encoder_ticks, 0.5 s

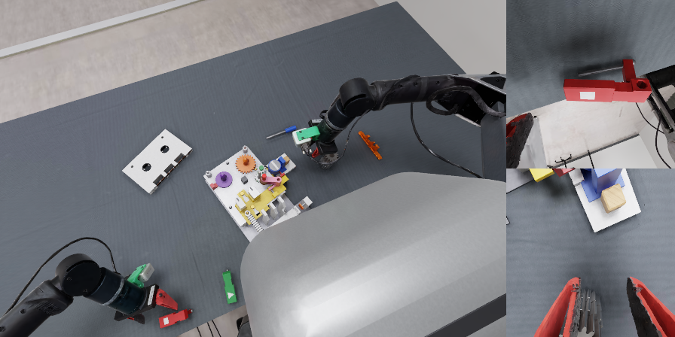R joints 28 130 -63 -9 -71 -12, 401 -220 99, 3 25 -97, 98 -17 -1, 30. L joints -13 108 -54 -11 80 -40, 170 333 74, -54 -25 -81, -8 -94 34, 98. Camera 169 76 773, 34 -15 -93, -40 -91 0
2369,3524,1335,1943,1245,1908,30,1902,3282,1429,1920,2962,1598,98

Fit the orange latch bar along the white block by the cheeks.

2320,3231,1455,1803,1301,2330,31,1903,3282,1429,1920,2962,1598,98
